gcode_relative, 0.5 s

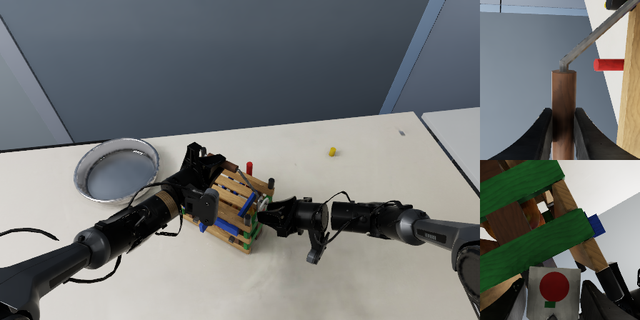R 353 -87 142, 41 82 -39, -67 56 48, 41. L 430 9 232, 67 -72 -20, -16 12 -98, 17. Camera 0 7 746, 65 -7 -76, -10 -99 0

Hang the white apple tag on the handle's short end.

T1 G91 G1 X2.3 Y1.8 Z-0.5 A0.2 B0.0 C0.4 S65.9
T2 G91 G1 X0.4 Y0.5 Z0.9 A0.2 B-0.3 C0.3 S3.5
